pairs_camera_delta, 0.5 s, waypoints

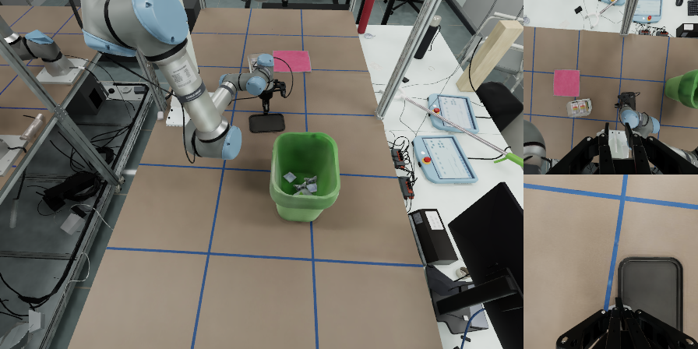R 21 -333 1450, 1 56 83, 8 82 -56, 2. L 91 -689 1070, 1 57 82, 2 82 -57, 35. Camera 1021, -1 -57 -82

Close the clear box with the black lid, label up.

R: position x=-1 y=-14 z=-24 rotation rx=-0.4 ry=-0.7 rz=-0.3 grip=-2 | L: position x=+0 y=+0 z=+0 grip=-1
